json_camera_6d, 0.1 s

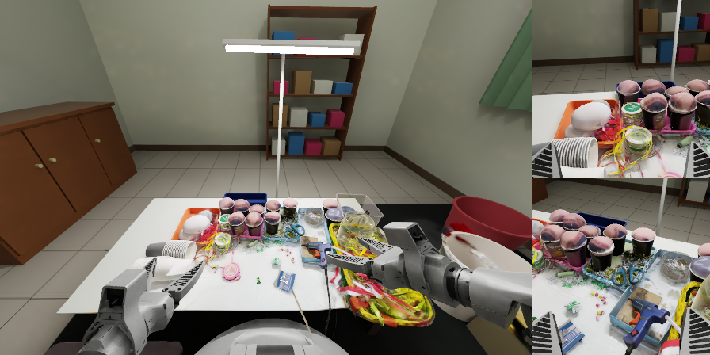R 229 206 527, -37 12 92, 89 -22 39, 119. L -234 230 488, 2 -16 99, 100 5 -1, 119. Base. Camera 673, 1 -86 -51
{"right": {"position": [0.229, 0.206, 0.527], "rotation": [-0.251, -0.968, 0.026, 0.893, -0.221, 0.392], "gripper": 0.119}, "left": {"position": [-0.234, 0.230, 0.488], "rotation": [0.048, -0.986, -0.161, 0.999, 0.050, -0.009], "gripper": 0.119}, "base": [0.000, 0.000, 0.000]}

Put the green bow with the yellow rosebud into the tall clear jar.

{"right": {"position": [0.214, 0.204, 0.537], "rotation": [-0.330, -0.943, 0.051, 0.832, -0.266, 0.486], "gripper": 0.074}, "left": {"position": [-0.234, 0.230, 0.489], "rotation": [0.048, -0.986, -0.161, 0.999, 0.050, -0.009], "gripper": 0.119}, "base": [0.000, 0.000, 0.000]}
